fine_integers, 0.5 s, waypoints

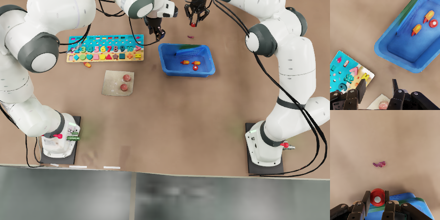R 590 -153 132, -33 9 -94, -27 -96 0, 29. L 435 51 224, 0 0 -100, -76 -65 0, 49. Camera -255 -27 1190, 30 1 -95, 4 -100 0
58989,-15255,13208,-30188,4192,5281,2888,43532,5064,22417,-28541,13122,87,4851

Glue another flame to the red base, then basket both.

58986,-15252,13197,-30193,4195,5271,6,55437,17381,19520,-30045,9166,40,4812
